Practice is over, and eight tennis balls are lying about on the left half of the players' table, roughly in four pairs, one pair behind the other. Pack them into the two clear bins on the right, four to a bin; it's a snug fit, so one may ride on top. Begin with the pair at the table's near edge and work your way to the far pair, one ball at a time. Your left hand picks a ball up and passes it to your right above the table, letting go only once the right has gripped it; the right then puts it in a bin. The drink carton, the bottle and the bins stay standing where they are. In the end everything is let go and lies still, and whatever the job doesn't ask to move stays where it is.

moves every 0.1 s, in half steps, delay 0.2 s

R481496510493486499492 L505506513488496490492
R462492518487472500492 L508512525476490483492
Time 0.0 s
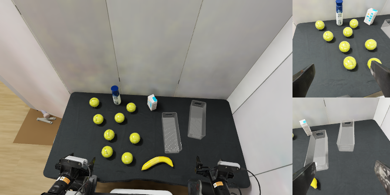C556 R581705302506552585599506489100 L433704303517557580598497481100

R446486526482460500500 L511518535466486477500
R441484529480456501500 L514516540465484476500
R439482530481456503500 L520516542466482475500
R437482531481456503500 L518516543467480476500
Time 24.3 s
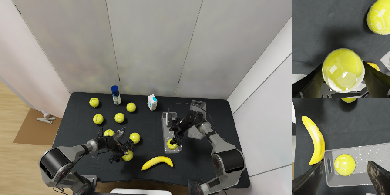C556 R539731339457590492510514599074 L482747319545589500570465562064

R409434529488518542500 L536416574521496462490
R410446527486516539500 L532424565520498465490
R423456520485510532500 L528436553516498471490
R425458521485512535500 L529434555519498467490
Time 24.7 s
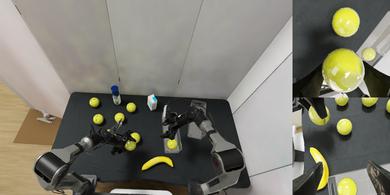C556 R526721344436577495518521596074 L487736330561578510559446560064

R428458522484514538500 L531432558521498467490
R445468515488510529500 L523446549517498473490
R456472512491508525500 L522452547515498476490
R464478510494508523500 L521456541511498478490
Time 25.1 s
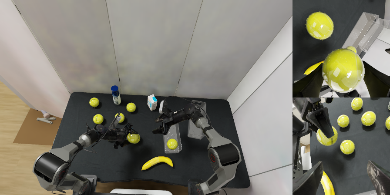C556 R517716347424565494520532593074 L490729337571568517550434556064

R467480510496508522500 L521456541512500480490
R472486508497508520500 L519460537510500481490
R480492506496506513500 L515468528509500486490
R483494502496506513500 L512472523507500487490
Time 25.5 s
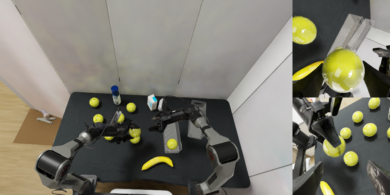C556 R511712349415553497521538590074 L493723343578559522541425552064

R485494501496506513500 L511472521506500490490
R485494501497506515500 L511472521506500490490
R486494503497506515500 L511472521506500490490
R486494503497506515500 L511474521506502490490
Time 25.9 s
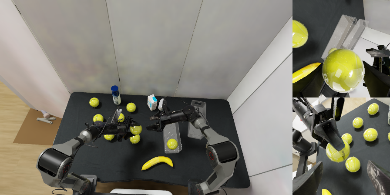C556 R509712349412548499521541589074 L494722346580556524538423551064

R488496502497506515500 L513474520506502490490
R489496501497504511500 L511476517506502490490
R494498501498502505500 L508478511505500493490
L505482509503502494490
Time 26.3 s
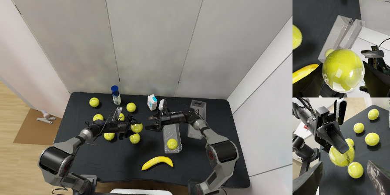C556 R507711350408540501521545587074 L496720348581553525536421550064

L504484507
L504484507
L505482506
L505486504
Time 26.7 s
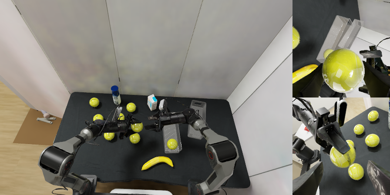C556 R507711350408539502521545587074 L496720349582551525535420549064

L502492504
L501496502
hold
hold
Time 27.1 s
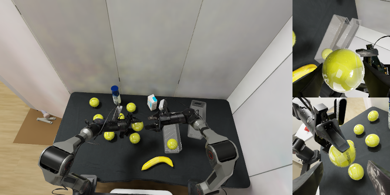C556 R507711350408539502521546587074 L496718349583550525534419548064

hold
R477510499500498500518
R458518497500498500518
R450520499500498500509
R465512502
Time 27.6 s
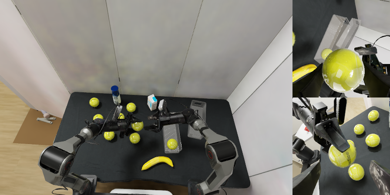C556 R504713349408539501520546586091 L496718349583550525534419548064

R473506505
R473504505
R473504505
R475502504
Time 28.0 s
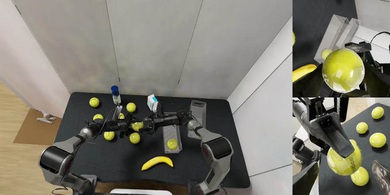C556 R499716349408540500520547586091 L496718349583550525534419548064

R479500504
R482500505
R482500505
R482500505
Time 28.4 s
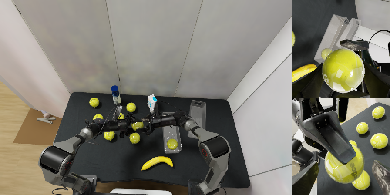C556 R495717349408540500520547586091 L496718349583550525534419548064

R485498506
R491496505
R497494506
R497492506
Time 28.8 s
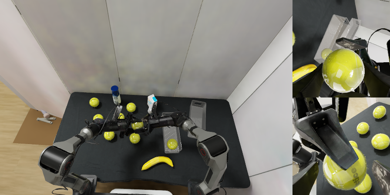C556 R493718348408540500520547586091 L496718349583550525534419548064

R498492505
R498492505
R497494504
R499496503
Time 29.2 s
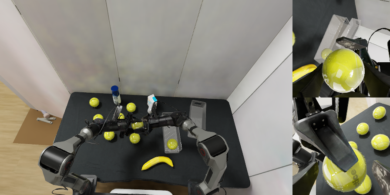C556 R493718349408539501520546586091 L496718349583550525534419548064

hold
hold
hold
R500500500500500500460
R500500500500500500460
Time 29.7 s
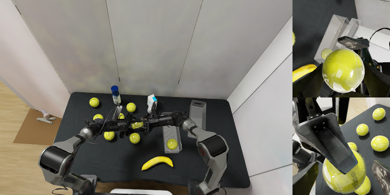C556 R493717349408539501520546587091 L496718349583550525534419548064

R500500500500500500472
R500500500502500499486
R500500500500500500486
R500500500500500500486
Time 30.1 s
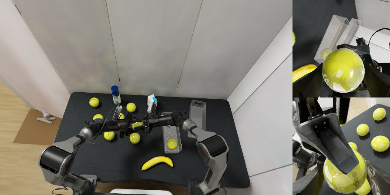C556 R493717349408539501520546587064 L496718349583550525534419548064

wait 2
L500500500500500500530
L500500500500500500530
L500500500500500500520
hold
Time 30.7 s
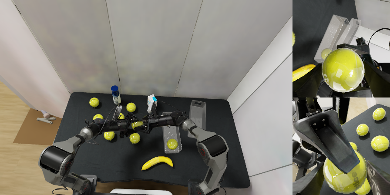C556 R493718349408539501521546587064 L496718349583550525534419548089

R527510508504496491490 L488500502495496507500
R554522517509494479490 L476498506490494515500
R567526521511492474490 L469498510486492516500
R577520527510492472490 L461500511486490521500
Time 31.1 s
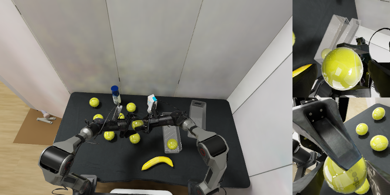C556 R495719350410543501521543588064 L496718349582552524535421550091

R579512531512492471490 L456502512487490523500
R576506528510492472490 L456502512488492520500
R578502529511492469490 L450506508486492521500
R581500530510492468490 L445508506484492522500
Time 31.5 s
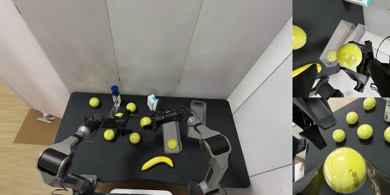C556 R508723356418558501524533591064 L490717351575562523541430558091

R571498528509492470490 L450506504485492519500
R571500528511492469490 L437512501486490521500
R571504528512490467490 L423518500484490522500
R558508520508492473490 L435516500487492518500
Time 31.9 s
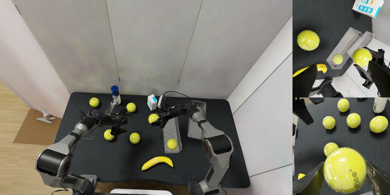C556 R519723362429570502524522595064 L482719352567571520545439566091

R559512521509492470490 L433524497486492521500
R561516522512490467490 L427530495485492524500
R550512519508492473490 L441526495490492519500
R551514521509492470490 L436532495486492521500
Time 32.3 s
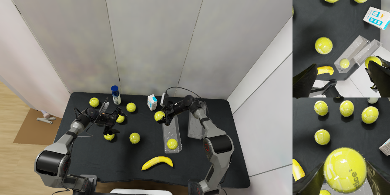C556 R528724366442581504521510597064 L471722352559579516548450572091

R557516522512490467490 L431538493485492524500
R545514517508492473490 L445532495488494520500
R545516517512490471490 L443540494484492522500
R546520519513488468490 L438546494483492524500
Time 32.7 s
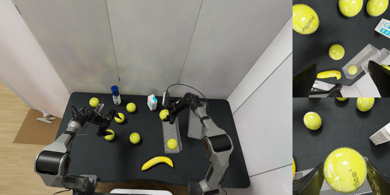C556 R536726369455589507516500599064 L461726350549586512550461577091

R538516516509492475490 L450536495488492520500
R533518516511490474490 L454538495488492520500
R529520516513490473490 L461540495488492520500
R527522517513490473490 L461544495485492519500
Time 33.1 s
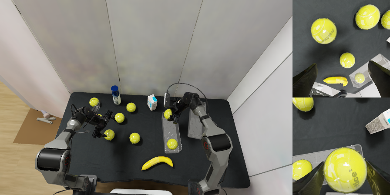C556 R543728371468594509511494599064 L454731349540591507551471581091

R521516514510494481490 L471532497490494515500
R515520510508496485490 L479528499493496513500
R513524507508496485490 L485528501495496512500
R510526506506496486490 L488528502495496512500
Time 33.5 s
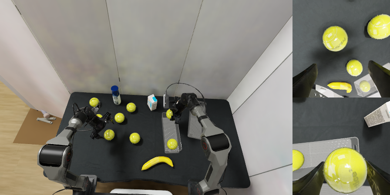C556 R546730373479597513504487599064 L450737348533594501551481584091

R509524504507498487490 L488526504497496511500
R509522504505498488490 L491524505497496511500
R509520504505498488490 L492524506498496510500
R509518504505498488490 L492524506498496510500
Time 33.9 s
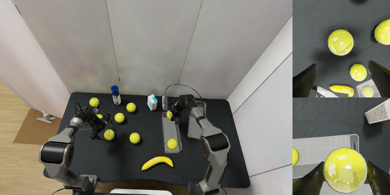C556 R547734374485598516501484599064 L448740347529596497550487586091

R509518504506500490490 L493520508500498509500
R506514503503500494490 L495514507501498506500
R505510502 L497508506
R503506501 L497506508
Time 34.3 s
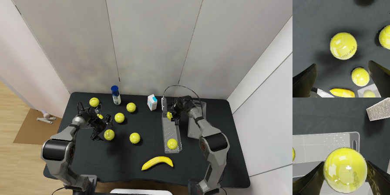C556 R548736374489598518498482598064 L448743347526596495550491586091

R503504501 L497506508
R503504501 L497506506
R503504501 L497504506
R503504501 L497502504
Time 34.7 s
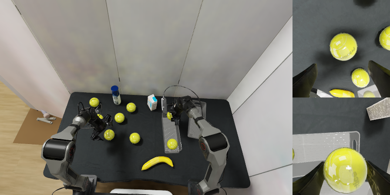C556 R548736374489598518498482598064 L448743348525597496549491587091

hold
hold
hold
hold
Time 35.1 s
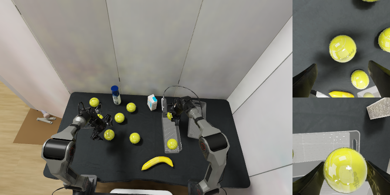C556 R548736374490598518498481598064 L447743348524597497549491587091

R499530498 L503524501
R498558496 L506546503
R497572495 L508558503
R496552497 L508544498
R498540501 L507536496
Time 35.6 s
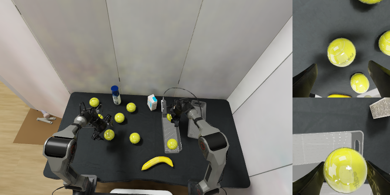C556 R548743373490598518499482598064 L448749350523597497549490587091

R499534503 L507532496
R499534503 L506532495
R501532502 L506528495
R501526502 L505524493
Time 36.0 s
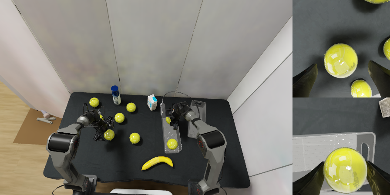C556 R548750373490598518499482598064 L448754350523597498549490587091

R501520502 L505520493
R501518502 L504520491
R501518502 L504518491
R500518500 L506518490497502499500
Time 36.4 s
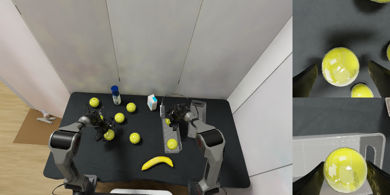C556 R547754373490598518499481598064 L449757351524597498549490587091

R500516500 L504516491
R502510499 L504510491
R502504499 L503506492
L503504489
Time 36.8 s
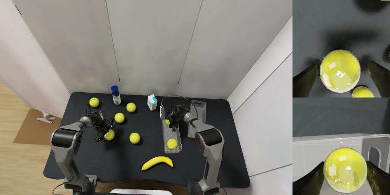C556 R547757373490598518499481598064 L449759351523597498549490587092

L502504490
L502504490
L503502492
L502502495
hold
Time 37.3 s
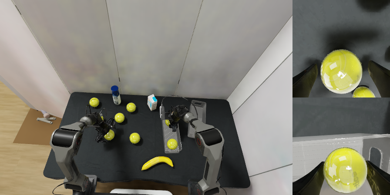C556 R547757373490598518499481598064 L449760350524597497549491587092

hold
hold
hold
R501500502500502500514 L500500500500500500460
R500500500500502500511 L500500500500500500460
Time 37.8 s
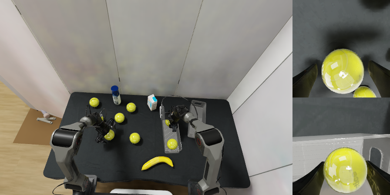C556 R547757373490598518498481598064 L449760350524597497549491587092

R500500500500502500507 L500500500500500500472
L500500500500500500486
R501470497 L500500500500500500486
R501440497 L500498500500500500486
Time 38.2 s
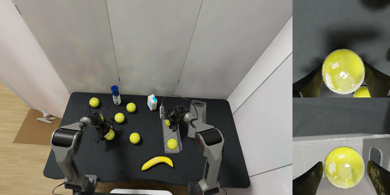C556 R547757373490598518498481598074 L449760350524597496549491587064

R502414495 L500498500
R503424496
R502440495495504512500 L501480502508504489490
R500452496490508523500 L503460501515508481490
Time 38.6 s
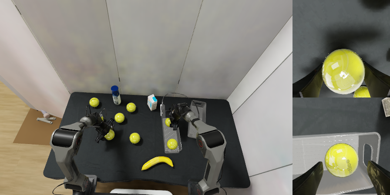C556 R548748373490598518499481598074 L449760350524597496549491587064

R495456494485510535500 L512440501522512473490
R490456494481512541500 L522430502523510470490
R483456489482512543500 L539428502523510470490
R476456485481512541500 L553428497521510471490
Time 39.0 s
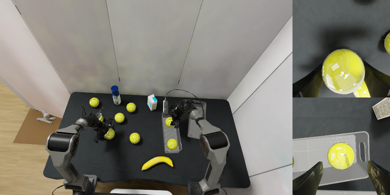C556 R548742372476596513507489599074 L451753350536593505552476582064

R479466486487508532500 L544442497516508478490
R465454480486508534500 L555440496516510478490
R449442472486510539500 L570436495518512475490
R436434464485510540500 L574436495517512473490
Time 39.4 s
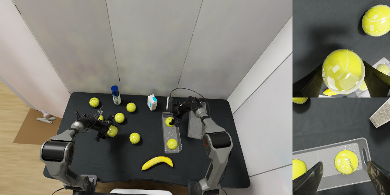C556 R544738371459591507515500599074 L458743351548587513551461577064

R430432457484508538500 L570442495517510473490
R434440456484508533500 L561450495515508476490
R433444454484508533500 L563450494517510477490
R429444451483508536500 L566448497519510476490
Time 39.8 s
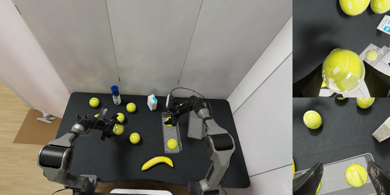C556 R535728366442581504521510597074 L470735350560578518548447570064

R440452459485506532500 L556456500517508480490
R438450458484508533500 L559454501517506477490
R434450456483508536500 L564450502518508475490
R447458462486506530500 L553456502517506480490
